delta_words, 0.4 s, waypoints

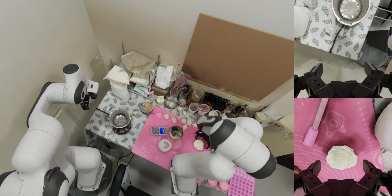R 403 1203 275, -27 93 -24, 66 0 -75, 85. L -332 945 463, -1 100 -1, -7 -1 -100, 85. Camera 1244, 2 89 46, 100 -2 0

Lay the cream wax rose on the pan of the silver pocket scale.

R left 8 down 26 near 7
